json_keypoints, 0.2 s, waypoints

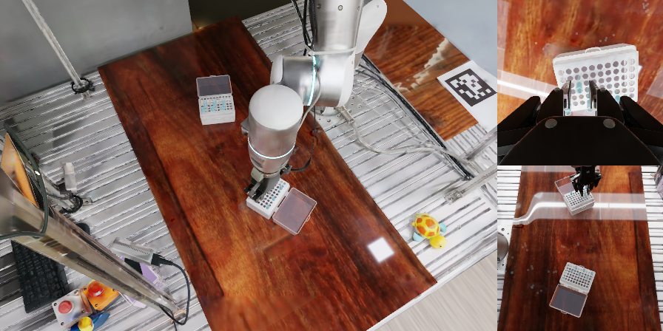R 399 243 81, -1 0 -100, -95 -31 1, 23. Camera 633 541 1001, -23 -39 -89, -88 48 2
{"arm": {"points": [399.9, 242.9, 201.1, 419.4, 249.2, 80.9, 378.7, 235.8, 81.3]}}

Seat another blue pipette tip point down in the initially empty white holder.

{"arm": {"points": [399.4, 242.2, 193.6, 418.3, 248.3, 73.3, 378.0, 235.0, 73.8]}}
